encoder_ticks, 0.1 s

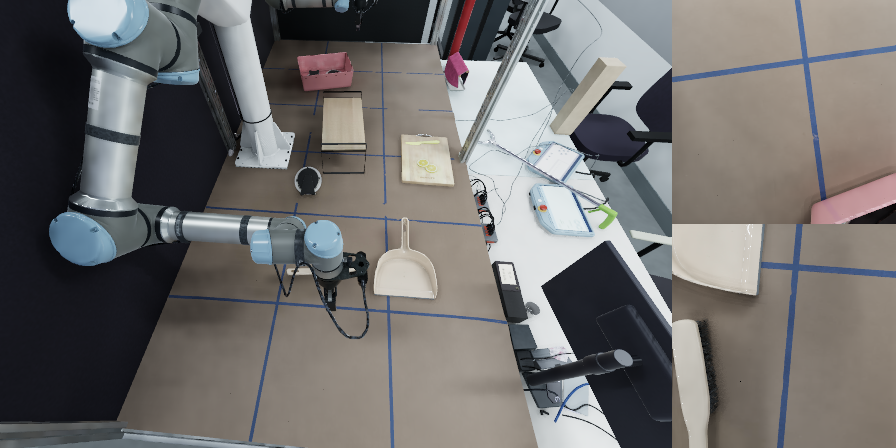R joints 90 -104 103 -85 135 -3, 399 -818 206, 3 2 -100, 9 -100 -2, 88. L joints -91 -83 -101 -86 -134 9, 440 833 246, -1 5 -100, -14 -99 -5, 87. Camera 438 -1128 1014, -4 56 -83, 100 7 -1
3071,866,3217,1078,3586,2019,88,1012,1102,902,1073,529,2146,87

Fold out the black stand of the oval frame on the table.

3046,852,3237,1097,3583,2084,85,1012,1102,902,1073,529,2146,88
